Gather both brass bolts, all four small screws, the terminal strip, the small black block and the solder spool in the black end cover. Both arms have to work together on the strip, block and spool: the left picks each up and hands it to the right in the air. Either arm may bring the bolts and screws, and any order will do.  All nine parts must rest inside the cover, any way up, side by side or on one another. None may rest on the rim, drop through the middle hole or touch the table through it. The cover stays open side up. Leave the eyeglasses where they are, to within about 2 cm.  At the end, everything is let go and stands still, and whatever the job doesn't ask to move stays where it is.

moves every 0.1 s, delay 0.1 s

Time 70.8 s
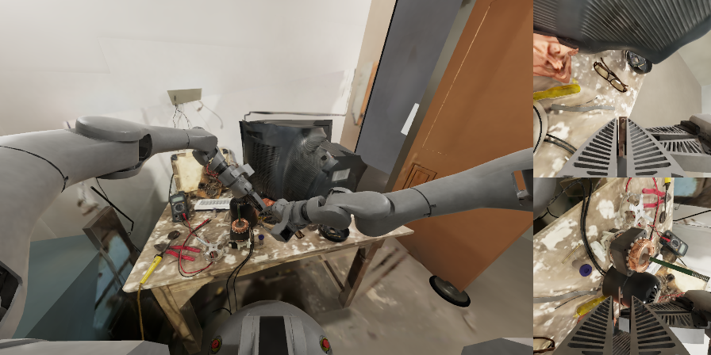C526 R494608375446563556433428516025e619531299 L499608383568571484551438441011e429508322 E500527

R497504504
R499503503
R500502502500500500495
R500500502500500500495
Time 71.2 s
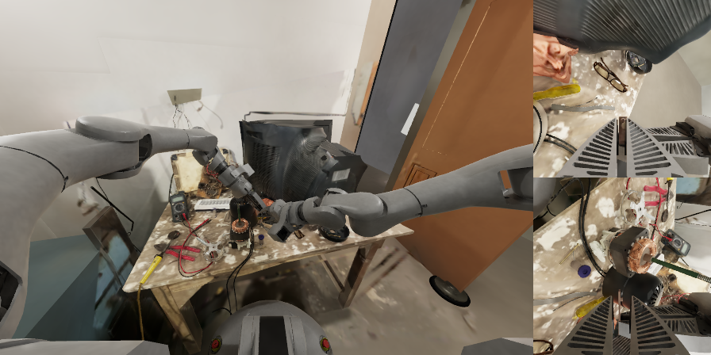C526 R493610376447563556433428517023e617532301 L499608383568571484551438441011e429508322 E500527

R500500502500500500493
R499500501500500500493
R500500501500500500493
R500500501500500500495
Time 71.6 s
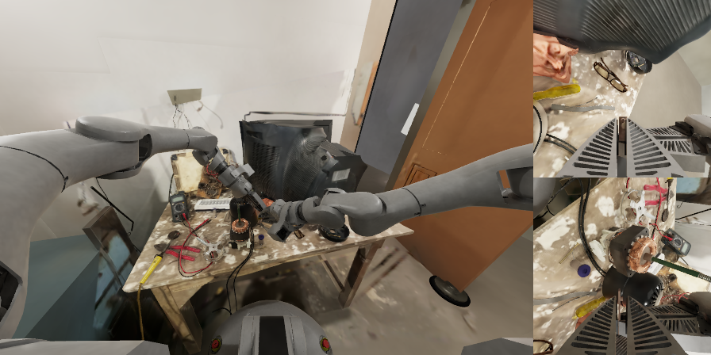C526 R493610377447563556433428517012e617532302 L499608383568571484551438441011e429508322 E500527

R500500501500500500495
R500499500500500500495
R500499500500500500495
R499499500500500500495
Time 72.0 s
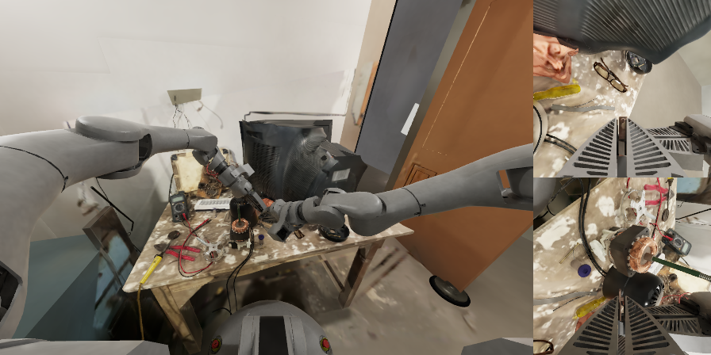C526 R493610377447563556432428517006e617532302 L499608383568571484551438440011e429508322 E500527

R500499500500500500495
R500499500501500500507
hold
hold
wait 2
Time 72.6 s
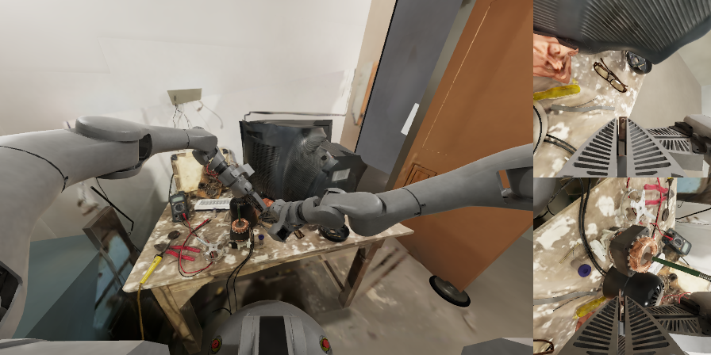C526 R493610377447563556432428517006e617532302 L500607383568571484551438440011e429508322 E500527

L500500500500500501514
L500500500500500501512
L500500500500500500508
hold
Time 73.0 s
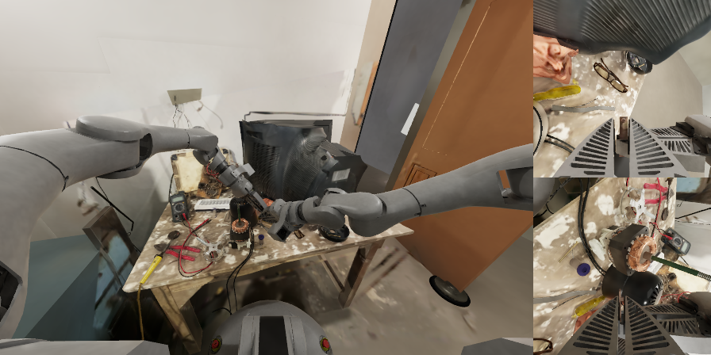C526 R493609377447563557433428517006e617532302 L500607383568572484551438440021e430507322 E500527

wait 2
L494494501
L489488502
L486486504
L487487504501501501500
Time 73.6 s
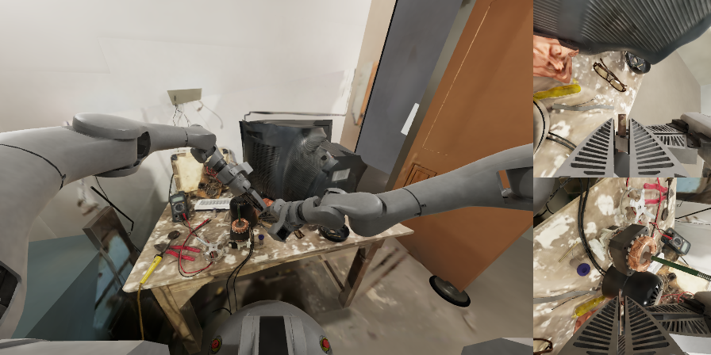C526 R493609377447563557433428516006e617532301 L498605383568571483551438440021e429506322 E500527

R513504500498501500500 L490491503502504502500
R527507501496503500500 L493493504504506503500
R544508504494507500500 L500501496505509503500
R554507505493509501500 L504509488506510504500
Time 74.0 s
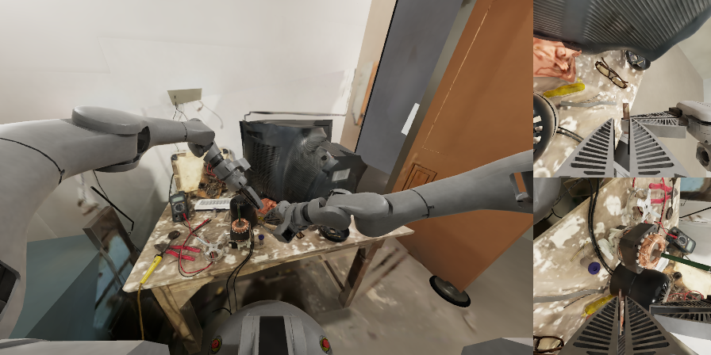C526 R499612376448565555433429521006e620532297 L494602383565574482549441436021e430504322 E500527

R563509505489513501500 L506517483510515507500
R568510506486517500500 L505519483515519509500
R570509508485520501500 L504517487518520510500
R569508508484521502500 L502515491518519511500
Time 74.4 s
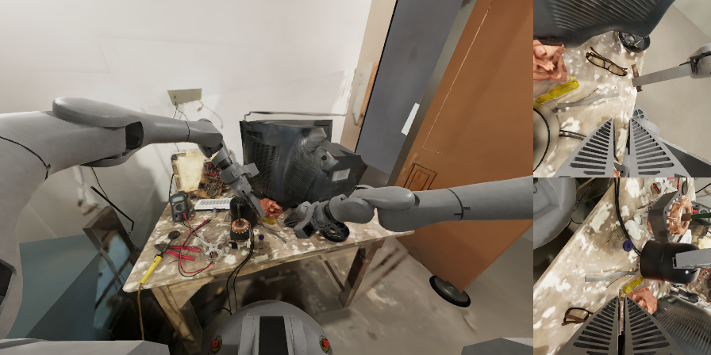C526 R523618376458575552440435546006e628531284 L496609377552583481539457419021e427500320 E500527

R569506509484522502500 L501513494517521511524
R569506509485522502500 L501513495515523511524
R566506509484523502500 L502512497512525510513
R564507509483523502500 L503512497510526510500
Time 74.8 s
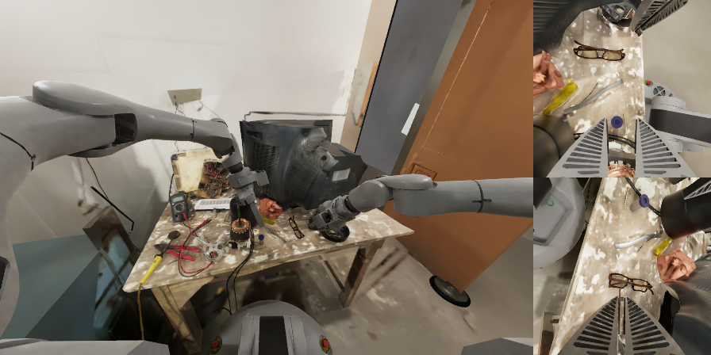C526 R549623378470585543460448576006e630531278 L495616375533594488517481403042e427495318 E500527

R557506511481521501500 L503511497508527509500
R551506510480520500500 L503510496508528509500
R542507511480518498500 L502511497507527509500
R536511509480517498500 L502511497507527510500e518500503
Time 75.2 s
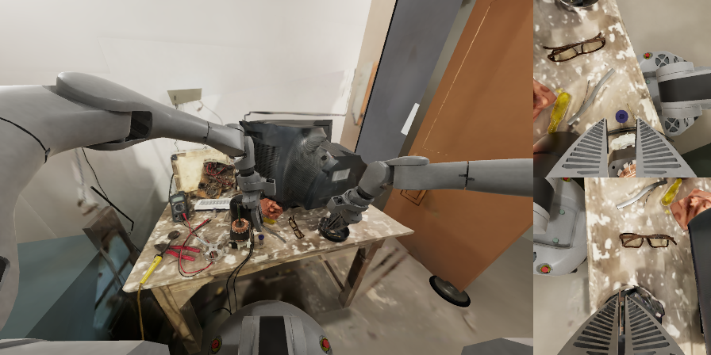C526 R571627380480595524486473595006e628528284 L494621374515598490483493402043e435494320 E500527

R523518507485512498500e481505534 L502515498506524508500e516504504
R514524505490509499500 L504520495504520506500
R506527498493505500500 L502519496502512504500
R502522499496503500500 L504515497501505501500
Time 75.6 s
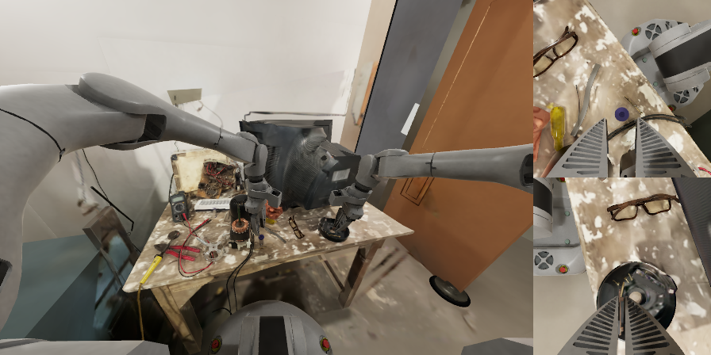C526 R580634383484598509501491600006e621529296 L494627374502600495456497410043e441494321 E500527

R497515501 L502509499
R497511501 L501504500
R498505501
hold
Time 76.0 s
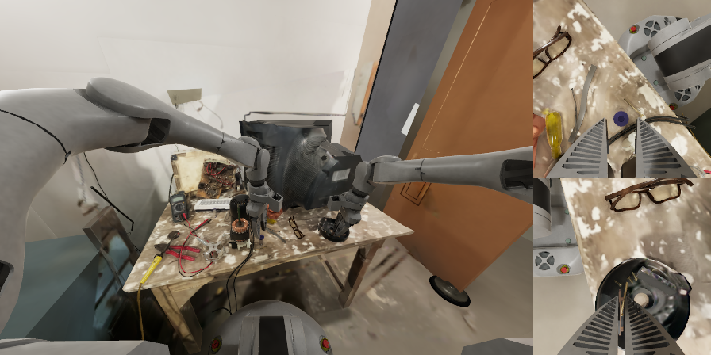C526 R580640383485599507503494600006e619531299 L494629373502600496454497411043e442495322 E500527

R499499502
R499498502
R499498502
hold
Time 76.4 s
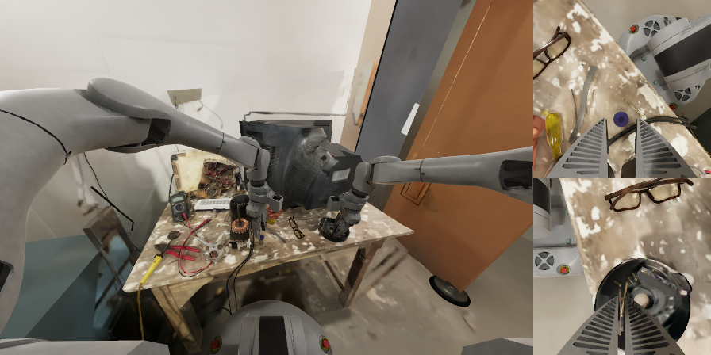C526 R580640383485599507503494600006e619531299 L494630373502600496453497412043e442496322 E500527

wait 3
L500509500
L501518500
L501518498
L501514498
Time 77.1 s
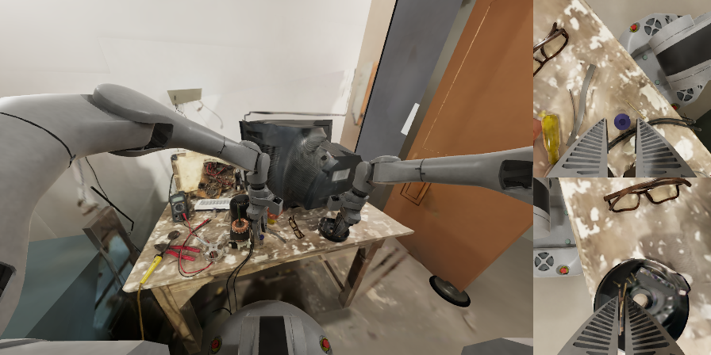C526 R580640383484599507503493600006e619531299 L495634373502600496453498412043e442498322 E500527

L501509499
L501506499
R500500500500500500514 L500503500500500501495
R500500500500500500510 L500501500500500501495
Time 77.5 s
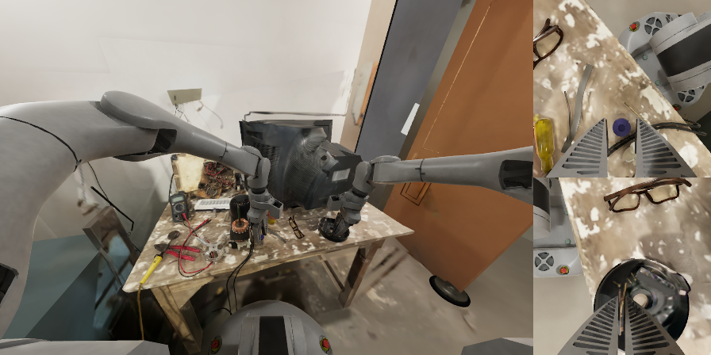C526 R580640383484599507503493600008e619531299 L495637373502600496453497412042e443500323 E500527

R500500500500500500505 L499500500500500500493
L498500499500500500493
L499500500500500500493
L500500500500500500493
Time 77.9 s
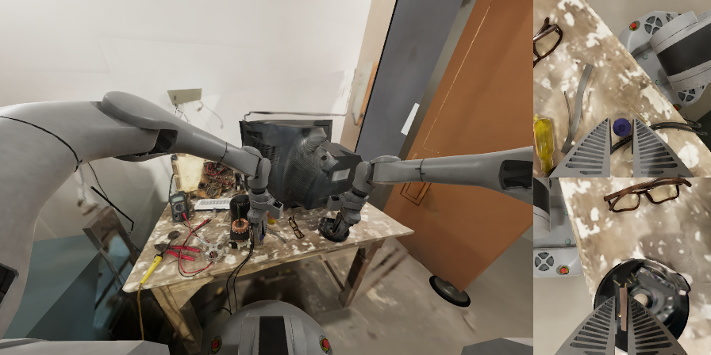C526 R580640383484599507503493600016e619531299 L495637373502600496453497412031e444500323 E500527

L500499500500500500493
L500499500500500500493
L500500500500500500493
L500500500500500500493
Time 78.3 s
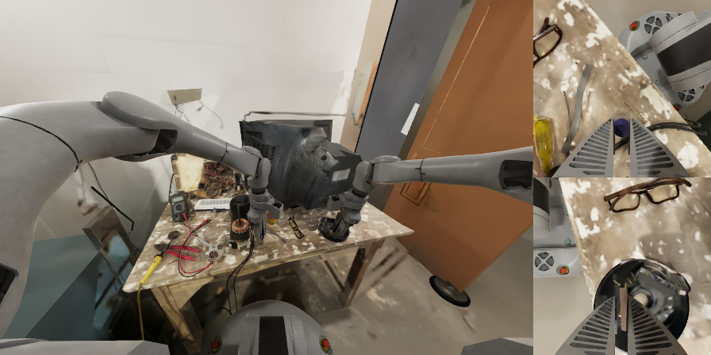C526 R580640383484599507503493600016e619531299 L495637373502600496453497412020e444500323 E500527

L500500500500500500493
L500500500500500500495
L500500500500500500495
R501486499 L501489502500500500507
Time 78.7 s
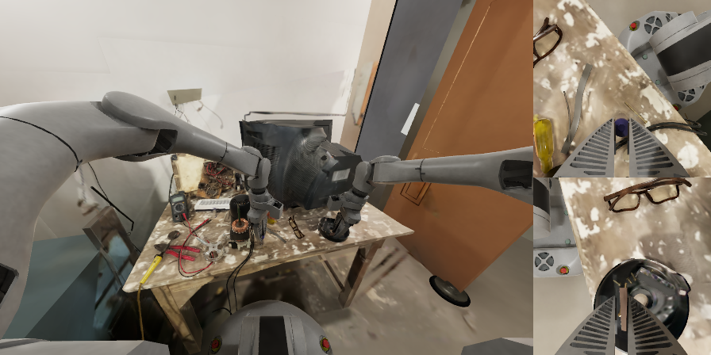C526 R580640383484599507503493600016e619531299 L495637373502600496453497412019e444500323 E500527

R502472498 L502479504
R498462498503500502500 L503465509499498496500
R494460498505500504500 L504456511498495493500
R481463494509501507500 L503453515496490487500
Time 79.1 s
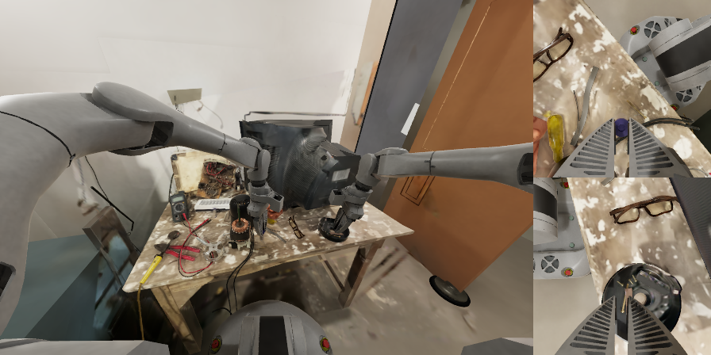C526 R578630381482598508503493600016e622528295 L496628375504600495454498411019e441497322 E500527

R469465491512501509500 L502454515494486481500
R454467487512501510528 L498460516494485477500
R446466488511501510528 L496465515495485475500
R441467490507499508516 L493471513496486473500
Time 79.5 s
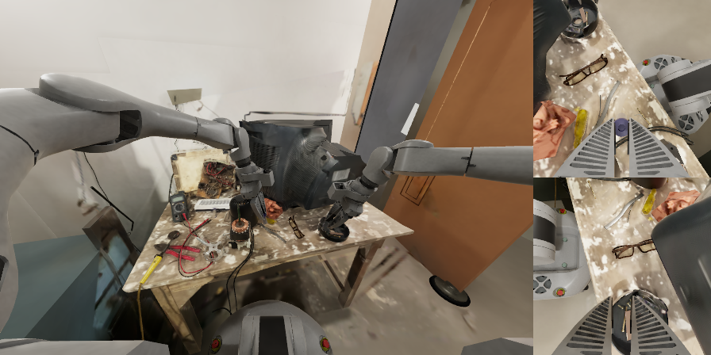C526 R563617377469593522505479598034e628527285 L497610380531595491470501405019e427495318 E500527

R440468493505498506500 L492473513497487473500
R439469499503497506500 L490475512497488473500
R438469500502497507500 L490476512498488472500
R439469507502497508500 L487477512498487473500
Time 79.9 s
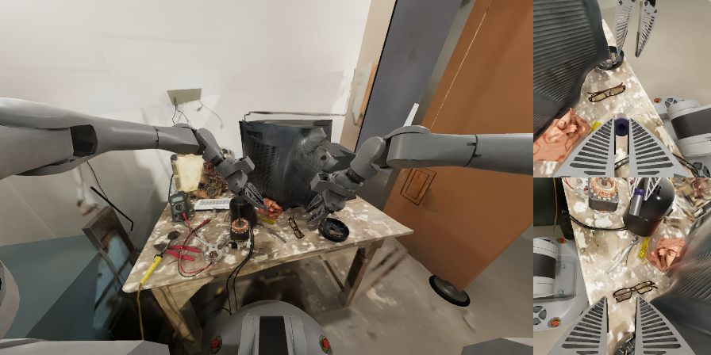C526 R541605374460588526506474596042e627524287 L496599385561579495485505401019e410501312 E500527

R440470511501497507500 L486478511497487474500
R444472518501498506500e475497536 L487481510497490480500
R447475521502498504500e471500537 L488486509498493486500
R455485517500499503500 L494491505499496492500
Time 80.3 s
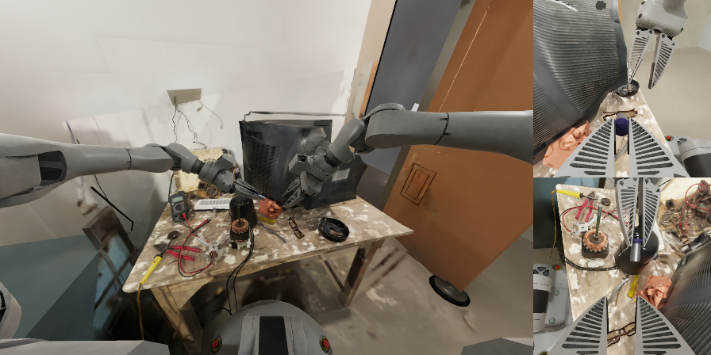C526 R517590379450582527505472596042e619520299 L492589389584554505503505400019e399511305 E500527

R461486516 L497498501499498497500
R470487515501500501500
R475489512 L501498500
R487495506 L501498501
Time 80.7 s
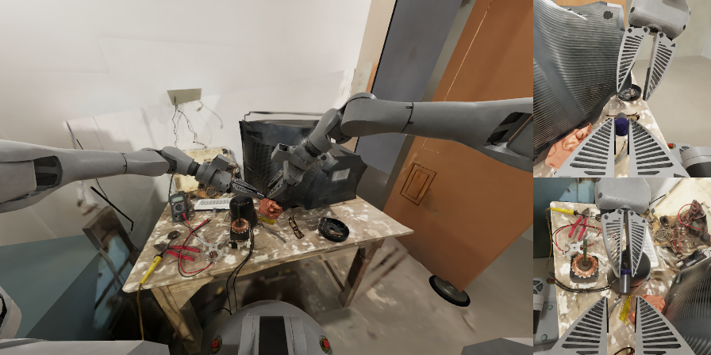C526 R500582386446580527505471596042e609519311 L490588390587549507506503400019e397513304 E500527

R496500503 L501498501
R501501502
R502501501
R502501501
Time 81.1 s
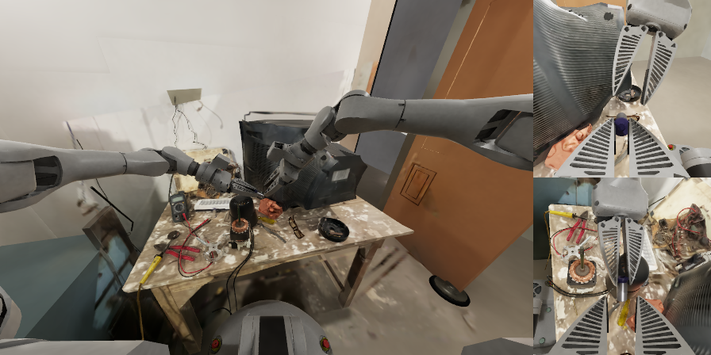C526 R497582387446580527505471596042e606518313 L490587390587548507507503400019e397512304 E500527

R502501501
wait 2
R494511504 L500500500494497500500
R488520508 L500500500489493499500
R487522506 L500500499482490498500
R489518504 L500500499477487498500
R493512503 L499501499476486499500
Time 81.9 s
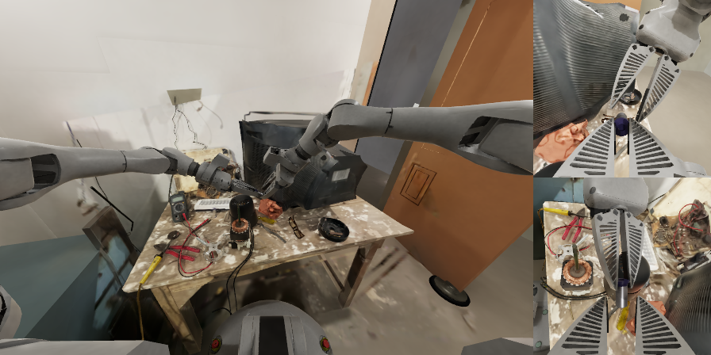C526 R494587390446580528506471596042e603521315 L490587391588546508518484403019e397511304 E500527

R495509502 L500501499476486499500
R497506502 L499501499481490499500
R497506502 L499502498487493499500
R498504501500499500495 L499501500494496500500e499502499
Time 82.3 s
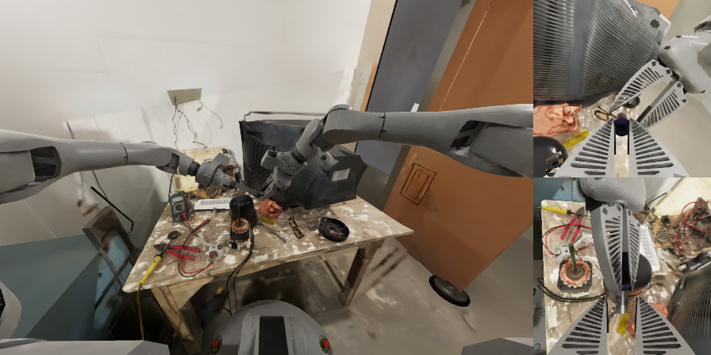C526 R492590390446580527506471596042e602522316 L490587391588546509531457415019e398509304 E500527

R499503501500499500495
R500502500500500500493 L498504498
R500502499500500500493 L498505498
R500502499500500500493 L498504498
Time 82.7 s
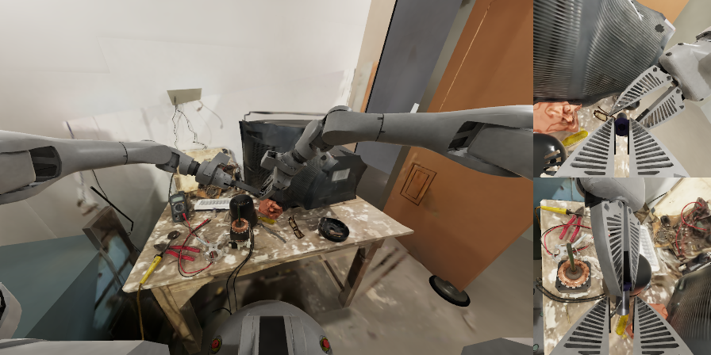C526 R492590391446580528506471595033e601522316 L490587391588546510534453419019e398509304 E500527

R500502499500499500493 L499502499
R500501499500500500493
R500501499500500500493
R500500500500500500493
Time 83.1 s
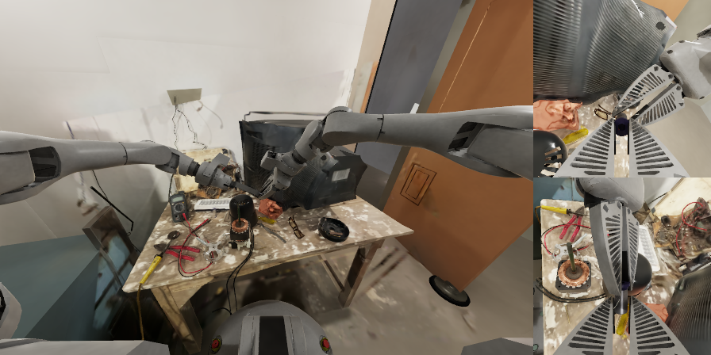C526 R492591391446580527505471595021e601523316 L490587391588547510534453419019e398509304 E500527

R500500500500500500493
R500500500500500500493
R500500500500500500495
R500500500500500500495
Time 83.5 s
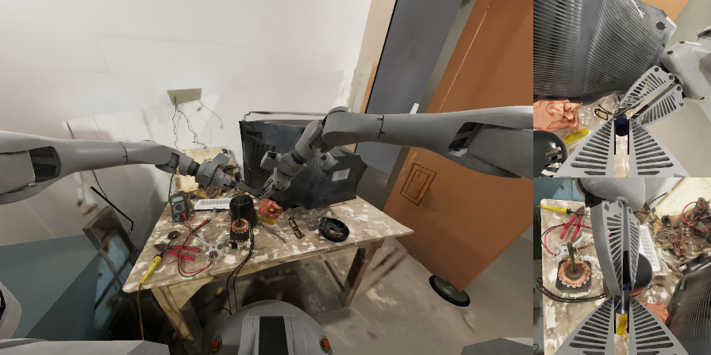C526 R492591391446580527505471595019e601523316 L490587391588547510534453419019e398509304 E500527

R500500500500500500507
hold
hold
hold
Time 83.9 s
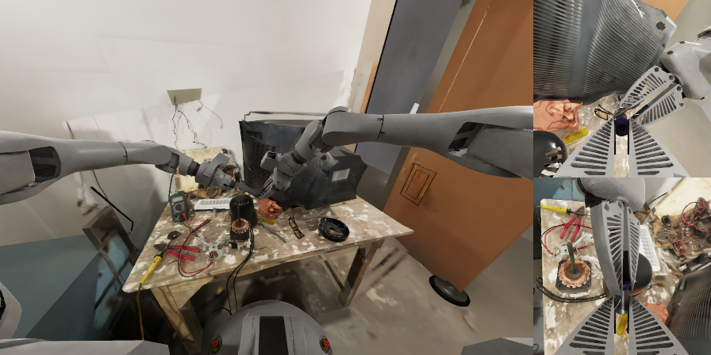C526 R492591391446580527505471595019e601523316 L490587391588547510534453419019e398509304 E500527

L500500500500500500514
L500500500500500500512
L500500500500500500508
hold
hold
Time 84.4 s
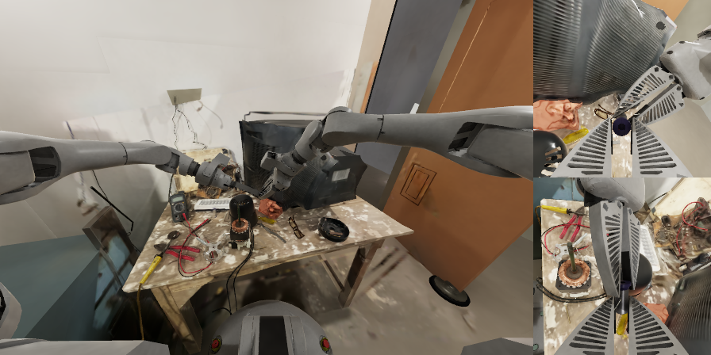C526 R492591391446580527505471595019e601523316 L490587391588547510534453419029e397509304 E500527

hold
L491495499
L482490498
L468486497
L459486496
R511505495 L457487496
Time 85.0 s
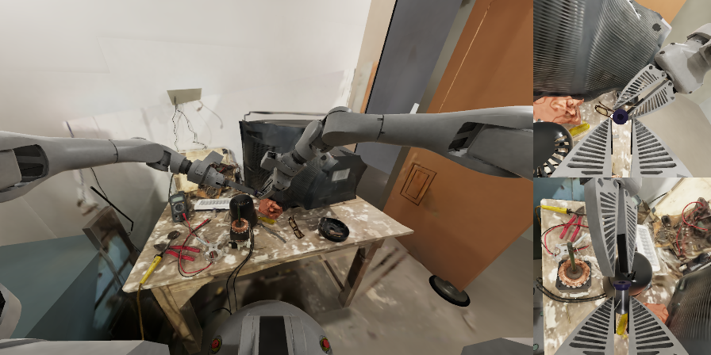C526 R492591391446580527505471595019e601523316 L484585389588547509533453418029e396508302 E500527

R523510490500501499500 L459487497
R537517485500503498500 L466489498
R546521482500503498500 L473491499
R555525480500505497500 L486494500
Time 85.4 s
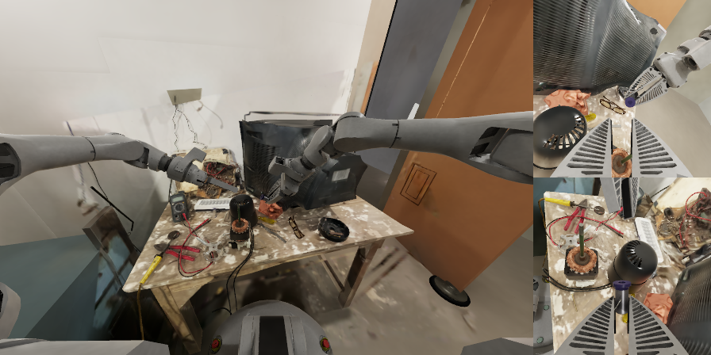C526 R502596386448581528507471595019e609524310 L468581386588547509534453419029e392507297 E500527

R557525480500506497500 L494496502
R560525482501508496500e531517459 L499498502
R562525485501510496500e527517458 L499499501
R564528489500511495500
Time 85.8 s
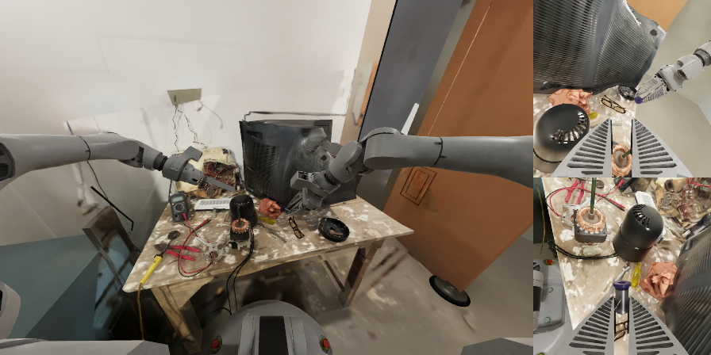C526 R524605379454583533513470594019e622529295 L465580386588547510534453419029e391506296 E500527

R564527494501512494500
R564523503501512493500
R564523507500511494500
R563521514499511494500
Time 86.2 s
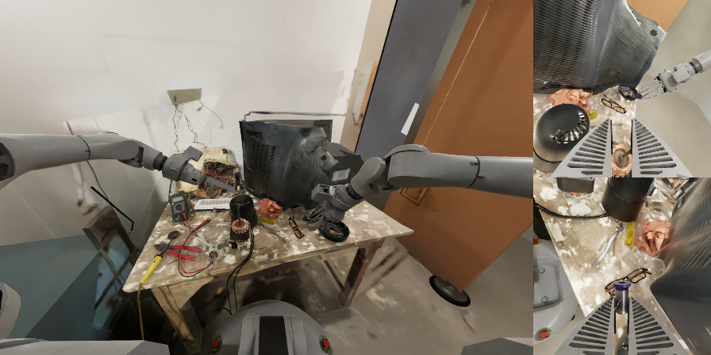C526 R549615378467585540525467591019e628533283 L465580386588547510534453419029e391506296 E500527

R563521517498512494500
R559520522497512493500
R557520523497512493500
R546519523498510494500e493508514
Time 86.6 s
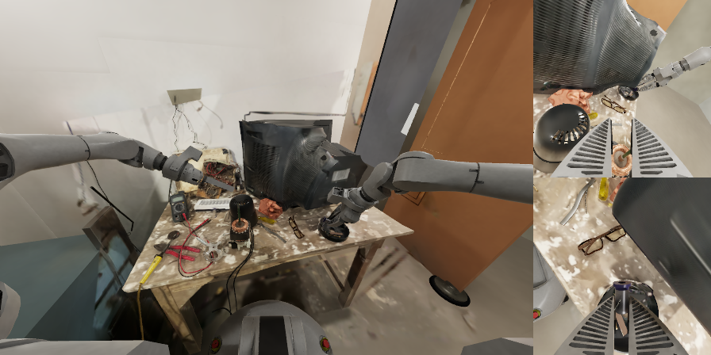C526 R570622385479588542536467587019e629534280 L465580386588547510534453419029e391506296 E500527

R538520520498509494500e492510516
R525526514497507496500
R515527513498505497500
R506522511
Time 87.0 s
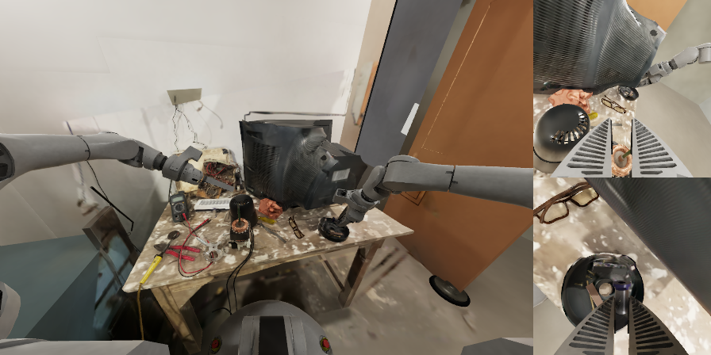C526 R586631393492591541544466583019e626537286 L465580386588547510534453419029e391506296 E500527

R499519508
R498514505
R498511504
R498507502
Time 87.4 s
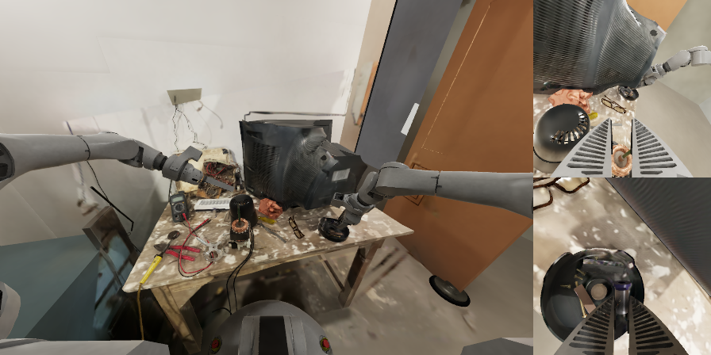C526 R588638397494591541545466582019e624540290 L465580386588547510534453419029e391506296 E500527

R498503500
R499501500
hold
hold
R499501500500500500514
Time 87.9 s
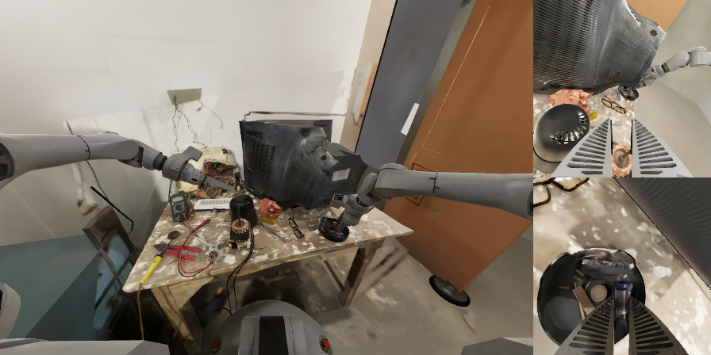C526 R588639397494591541545466582019e624540290 L465580386588547510534453419029e391506296 E500527

R499501500500500500510
R500501500500500500506
hold
hold
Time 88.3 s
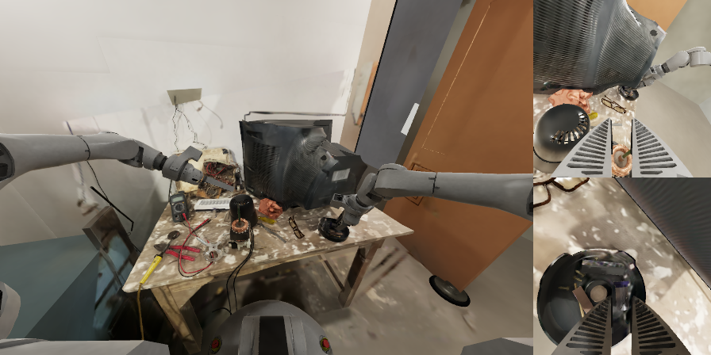C526 R588639397494591541545466582028e624540290 L465580386588547510534453419029e391506296 E500527

hold
R499487495
R498474490500499500500
R491469488500497499500
R485471489501495499500
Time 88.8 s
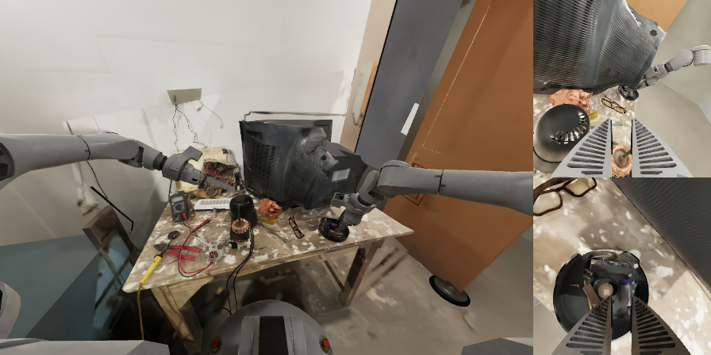C526 R586635393493592540544467583028e625538288 L465580386588547510534453419029e391506296 E500527

R469478486501491498500
R458484482501488498500
R444490479500485497500
R437493478499484496500
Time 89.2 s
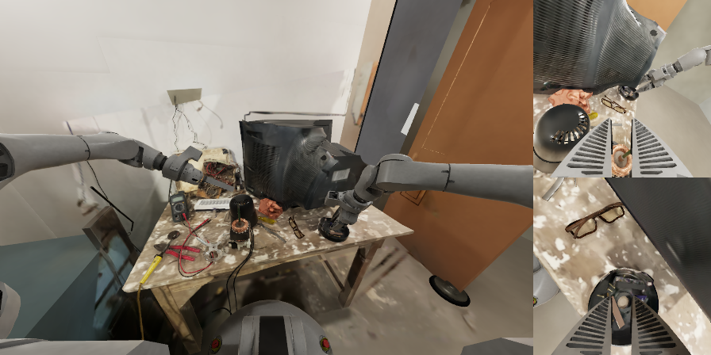C526 R573629386490592538533467588028e625536289 L465580386588547510534453419029e391506296 E500527

R432496480497484496495
R430498481496484496495
R429501482494484496493
R428502483493484495494
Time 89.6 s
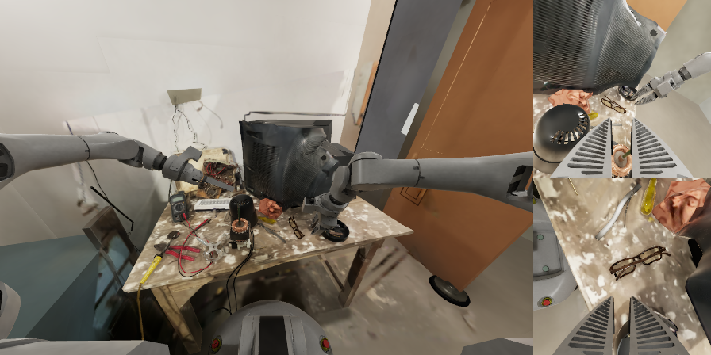C526 R547629377487594531511471595022e616535301 L465580386588547510534453419029e391506296 E500527

R429503486492484495500
R428503487492484495500
R429502491491484495500
R430503493491484495500
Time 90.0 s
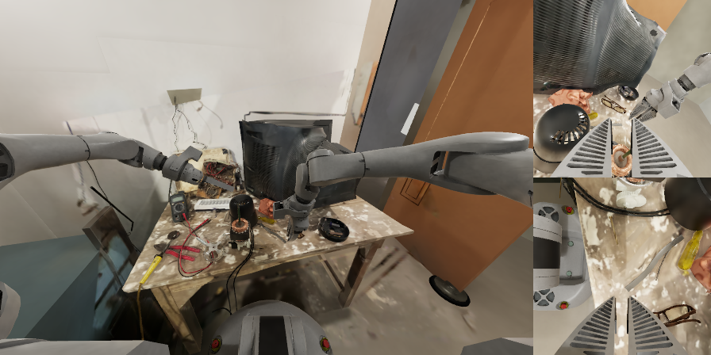C526 R520632369489598515490484598017e596533318 L465580386588547510534453419029e391506296 E500527

R438503497492486496500
R446504498493487496500
R460506500495490497500
R469509500497492498500
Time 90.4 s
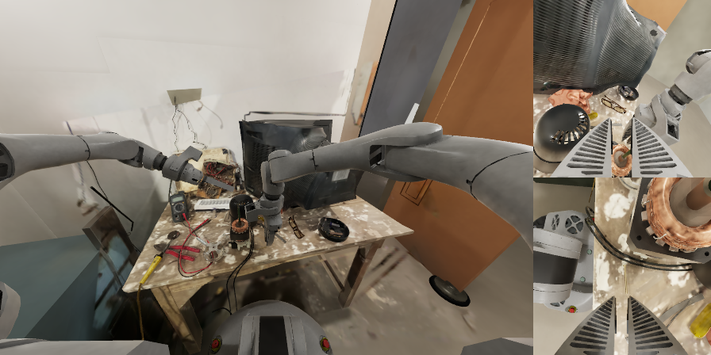C526 R498636365493600500472498596017e572531326 L465580386588547510534453419029e391506296 E500527

R484512501498495498500
R493514499499497499500
R498508500
R499503501
